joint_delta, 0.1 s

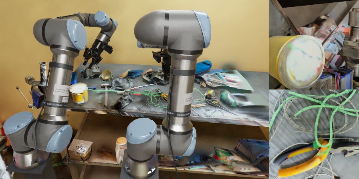R joints -90 -103 -102 -65 91 -112, 550 -376 156, -1 2 -100, 93 38 0, 24. L joints -100 -125 -61 -124 111 111, 533 119 228, -54 46 -71, -56 43 71, 47. Camera -582 -280 790, 84 8 -54, 9 -100 0

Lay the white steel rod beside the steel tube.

R586425597480495560494 L585675342680412566536
